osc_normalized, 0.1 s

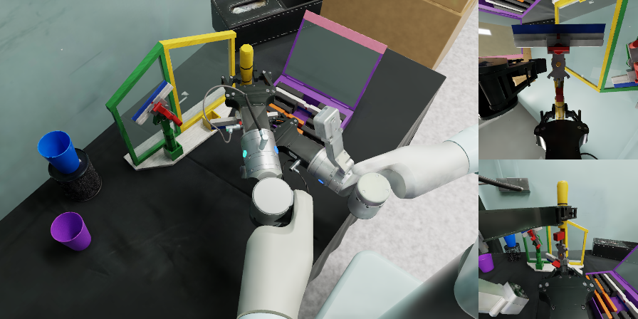R 491 5 171, 100 -4 2, -4 -100 0, 0. L 531 7 288, 73 -68 9, 68 73 0, 22. Camera 213 419 840, 33 -40 -86, -78 -63 0

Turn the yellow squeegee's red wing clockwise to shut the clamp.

[0.009, 0.004, -0.022, 0.000, 0.000, 0.000, 1.00, 0.000, 0.000, 0.000, 0.000, 0.000, 0.000, 1.00]
